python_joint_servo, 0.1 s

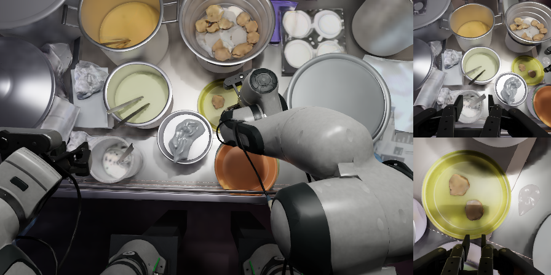R joints 2 36 5 -126 -10 163 -8, 541 -132 160, 3 1 -100, 40 -92 0, 22. L joints 14 -65 -2 -163 -9 126 17, 345 274 593, 48 2 -88, -2 -100 -3, 44. Camera 307 -11 1113, 13 2 -99, 3 -100 -1
right.servo_j([0.039, 0.625, 0.096, -2.194, -0.171, 2.840, -0.136])
right.gripper.move(0.022)
left.servo_j([0.251, -1.129, -0.042, -2.847, -0.158, 2.201, 0.301])
left.gripper.move(0.044)

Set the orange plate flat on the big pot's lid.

right.servo_j([-0.059, 0.599, 0.171, -2.132, -0.149, 2.626, -0.280])
